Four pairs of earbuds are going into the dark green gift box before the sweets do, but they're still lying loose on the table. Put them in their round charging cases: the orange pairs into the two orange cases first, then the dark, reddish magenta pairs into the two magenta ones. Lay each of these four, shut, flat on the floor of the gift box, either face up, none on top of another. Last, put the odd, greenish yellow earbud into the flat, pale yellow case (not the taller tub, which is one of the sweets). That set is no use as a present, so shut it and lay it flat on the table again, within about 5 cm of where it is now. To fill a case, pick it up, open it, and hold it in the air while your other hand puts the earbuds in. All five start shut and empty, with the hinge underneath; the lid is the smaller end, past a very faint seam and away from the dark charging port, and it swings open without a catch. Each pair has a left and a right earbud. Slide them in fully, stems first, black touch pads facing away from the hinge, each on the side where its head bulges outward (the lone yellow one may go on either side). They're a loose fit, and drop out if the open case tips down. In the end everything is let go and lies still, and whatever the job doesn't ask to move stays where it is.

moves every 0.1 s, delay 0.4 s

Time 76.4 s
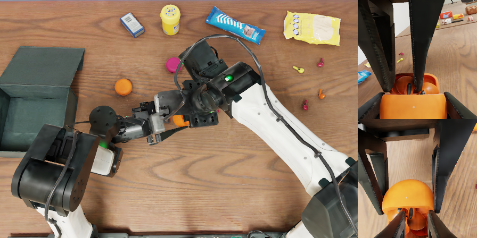C571 R502686322466593513485481597022 L503690320597500523522525406049

R514485492500488517500
R513477494502486520500
R509478497502487518495
R510484496501489515495
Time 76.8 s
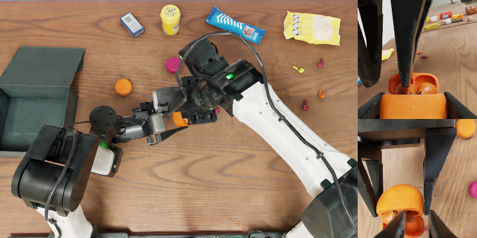C571 R501684322462591514485479597021 L503690320597500523522525406049

R514497497499491514492
R518506499498491515493
R517516501497492516494
R513522503497491517495
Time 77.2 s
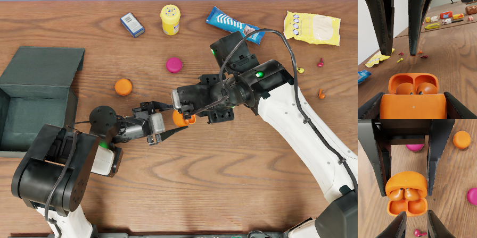C571 R506681322447584509481477595018 L503690320597500523522525406049

R502522501496492516495
R494520500496492514500
R488514498497493514500
R488511499497495513500
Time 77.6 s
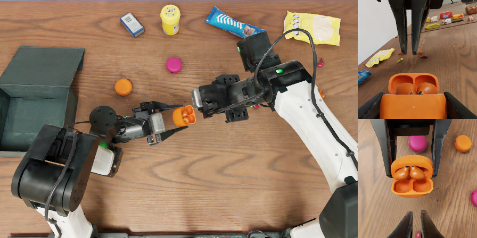C571 R513684323436576504479478595005 L503690320597500523522525406049

R489513499496496513500
R490513499495496512500
R494509498496497509500
R497505499497498506500
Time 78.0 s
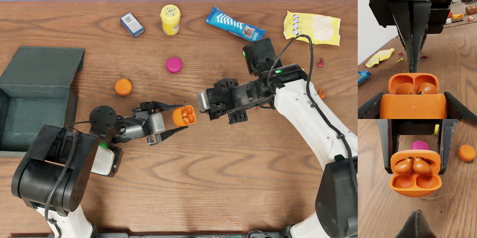C571 R512691323426567498476477595000 L503690320597500523522525406049

R499501500498499504500
R500501501499499503500
R501502501
R501503501
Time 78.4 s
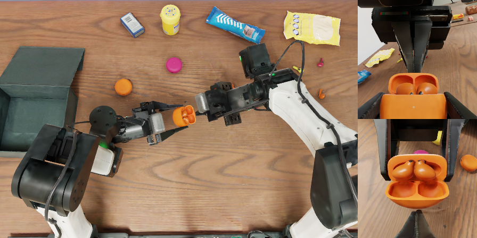C571 R509694323420560494476478594000 L503690320597500523522525406049

R501503501
R501503501
R501503501
R501502501
R501502501
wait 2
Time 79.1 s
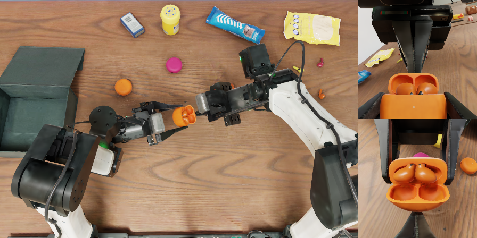C571 R508694323419559493475478594000 L503690320597500523522525406049

hold
R501501501
hold
hold
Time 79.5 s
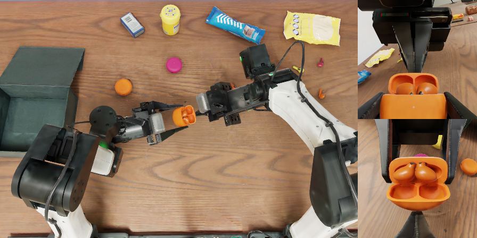C571 R508694323419558492475478594000 L503690320597500523522525406049

hold
hold
R497496499499500503500
R494492498499499506500
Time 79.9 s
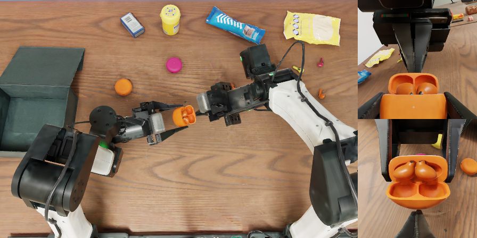C571 R509695323419558492475478594000 L503690320597500523522525406049

R494488496498498509500
R494486494497498510500
R492483492496497512500
R491482491496496513500
R490482490496496513500
R489482490496496512500
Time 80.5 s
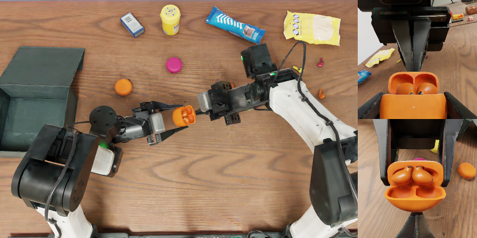C571 R508693323416554492476477594000 L503690320597500523522525406049

R488485491497496510500
R488487492497496508500
R489490492497497506500
R489492492497497504500
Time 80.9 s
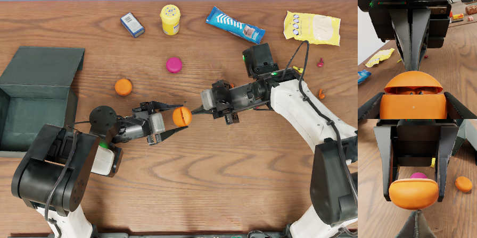C571 R507689322411545489477477595000 L503690320597500523522525406049

R489494492497497503500
R489496492497497502500
R494494493497498504500
R499492493497498506500
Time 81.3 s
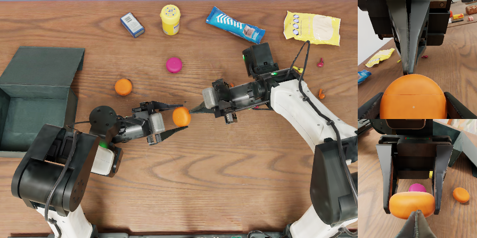C571 R505685321408538487477476594000 L503690320597500523522525406049

R505490494497498507500
R511490495498500507500
R509492499501500505500
R504495499501500503500
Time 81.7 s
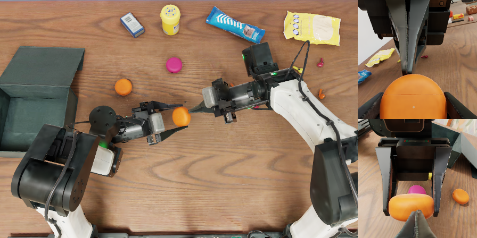C571 R505685321408536487477477595000 L503690320597500523523525406049

R500497497
R499498497
R499498497
R499498497
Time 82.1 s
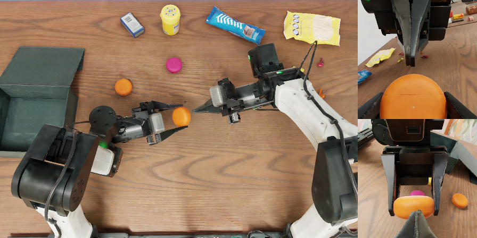C571 R507683321406530486478477595000 L503690320597500523523525406049

R500498497
R500499497
R499498498
R499498498
R499499498
R500498498
R500499498
R499499498
R499498498
R500499498
R500499498
R499498498
R499498498
R499498498
R500499498
R500499498
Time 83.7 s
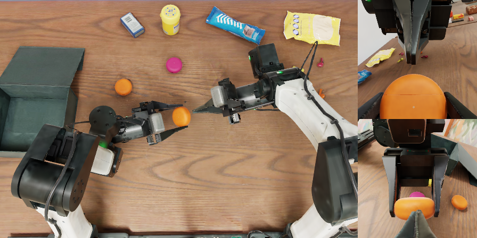C571 R507682320406529485478477595000 L503690320597500523523525406049

R499498498
R499499498
R500499498
R511493499501504501500 L484493500500494502490
R522487501503509501500 L468486500499488505490
R531484502503513501500 L445484504498479508490
R532481504504514500500 L429485511500472511490
R520491502500509500500 L421484519501469513490
R509501501497505500500 L419478526503469515490
R502503500497502499500 L419479526502470515490
L418481527501470515490
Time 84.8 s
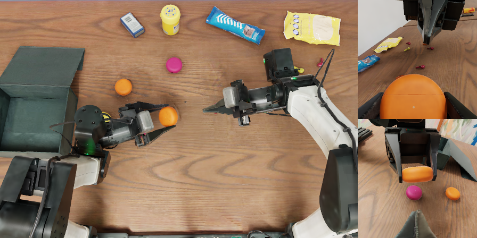C571 R514681321404529495488475596000 L492688320593509536535517408049

L417490523496470514490
L416496521491470512490
L415499521489469510490
L413501522488469509490
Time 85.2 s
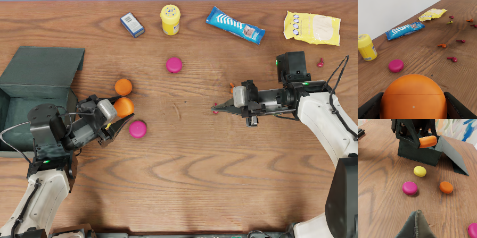C571 R518680321404529500493476597000 L465685326572526564563514424049

L413506520485469506490
L412506519484468504490
L412505518484467502490
L411505517484466500490
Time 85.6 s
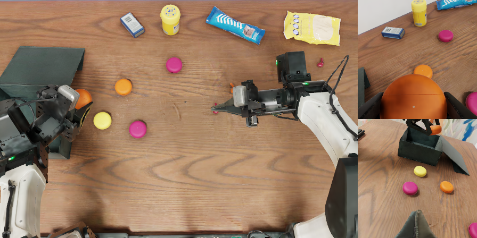C571 R518680321404529500493477597000 L442685331548540578582512444049

L413512515484465498490
L414518514484465496490
R500498500 L444527504487474495490
R500498500 L471533495491484496490
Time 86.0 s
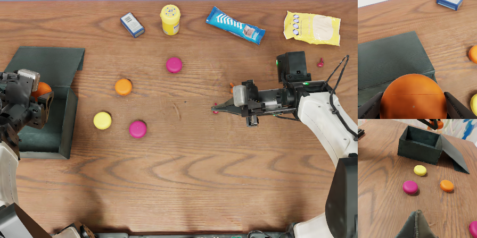C571 R518681322404529500494478597000 L413689337516559579597507475049

R500498500 L491526491495492496490
R500498500 L498522490496495496490
R500498500 L500518491496497496490
L498513494497497497490
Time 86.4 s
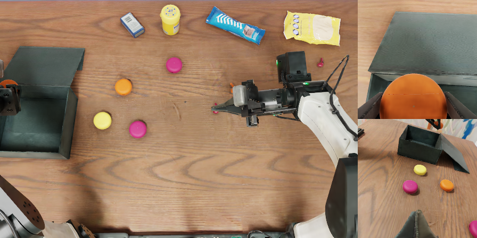C571 R518681322405530500494478597000 L391696341496571570600503504049

L498510496498498497490
L498510496498498497490
L498509496499498497490
L498509496499498497490
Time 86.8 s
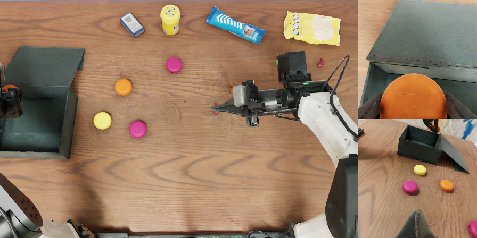C571 R518681322404530501494477597000 L391700339494573568600502507049

L498509496499498497490
L498509496498498497490
L498509496498498497490
L499508496499498497490
L499506496
L499506496
L498505497
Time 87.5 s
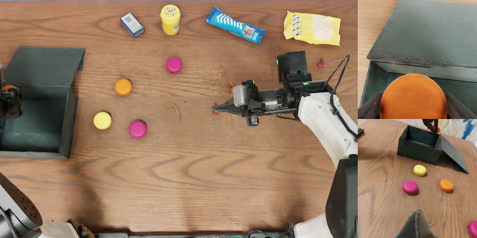C571 R518681322404530501494477597000 L390701339494574568600501508049

L498504498
L498504498
L499504498
L499504498
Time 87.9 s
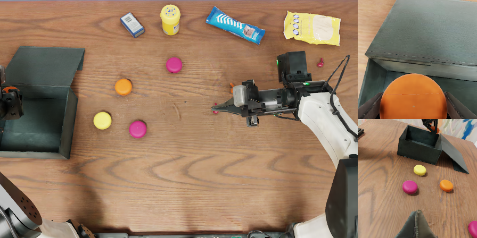C571 R518681322404530501494477597000 L391701339494574567600501508049

L499504498
L499504498
L499504498
L499504498
L499504498
L500503499
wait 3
L502518503
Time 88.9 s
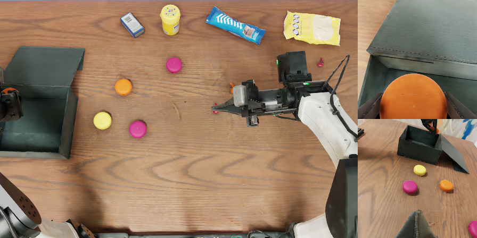C571 R518681322404530501494477597000 L390702338494574567600500510049

L503537506
L506554505498502498490
L509559503496502498490
L508542503498502499490
L508525502
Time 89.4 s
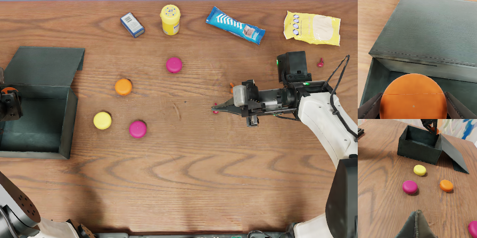C571 R518681322404530501494477597000 L389704340492573568599501510049

L506511503
L504506503
L505504503
L505503502
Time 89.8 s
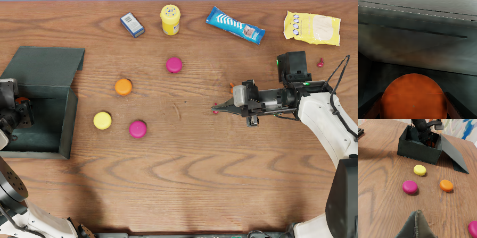C571 R518681322404530501494477597000 L389722340494574567600499510049

L505501503
L505501503
L505501503
L505501503
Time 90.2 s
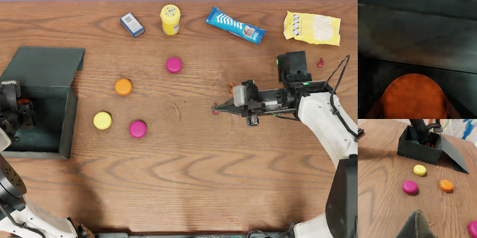C571 R518680322404530501494477597000 L389724340494574567600500510049

L505501503
L505501503
L505501503
L505501503
L503500502
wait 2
L500500500499500500516
L500500500499500500516
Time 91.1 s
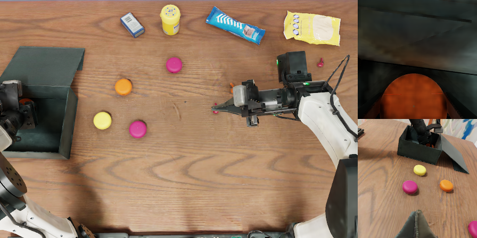C571 R518680322404530501494477597000 L390724340495574567600499509049

L500500500500500500511
hold
hold
hold
